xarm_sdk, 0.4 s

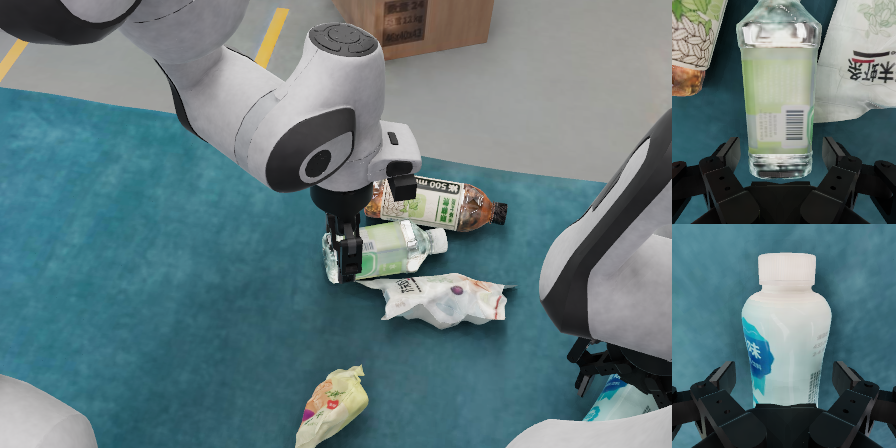R 278 -306 42, -14 3 -99, -50 -86 5, 85. L 450 38 40, -1 0 -100, -94 -35 1, 74. Camera -179 -65 829, 65 11 -76, 17 -99 0
right.set_servo_cartesian([278.2, -306.2, 42.0, 177.2, 7.7, -30.5])
right.set_gripper_position(849)
left.set_servo_cartesian([450.4, 37.7, 39.6, 179.5, 0.5, -69.5])
left.set_gripper_position(738)

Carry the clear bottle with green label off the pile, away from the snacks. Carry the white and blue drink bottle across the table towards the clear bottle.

right.set_servo_cartesian([278.2, -307.2, 34.4, 177.2, 7.6, -30.6])
right.set_gripper_position(400)
left.set_servo_cartesian([452.5, 36.9, 31.3, 179.9, 0.4, -69.6])
left.set_gripper_position(294)
